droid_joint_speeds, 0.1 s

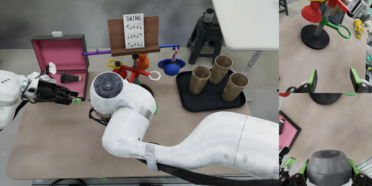R joints 18 4 41 -106 -12 125 115, 364 129 259, 25 18 -95, -72 -62 -31, 83. L joints -9 -12 15 -137 -60 110 86, 472 258 210, 8 -85 -53, -78 -38 50, 71. Camera -1 -8 982, 54 0 -84, -2 -100 -1

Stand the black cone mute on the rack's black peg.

[-0.10, -0.39, -0.06, -0.44, 0.82, 0.51, -1.16, 0.51, 0.02, 0.39, 0.00, 0.51, 0.43, -0.04, 0.08, 0.19]
